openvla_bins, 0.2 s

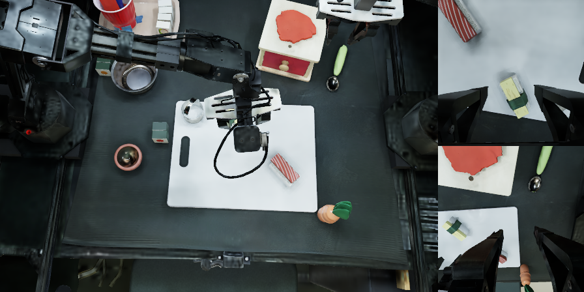R 250 -221 716, -3 24 97, 100 9 1, 37. L 54 -51 776, 7 40 91, -99 12 3, 55. Camera 845, -1 -28 -96

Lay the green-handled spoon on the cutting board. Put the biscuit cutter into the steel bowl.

142 128 144 128 126 136 156 117 119 128 132 132 144 228
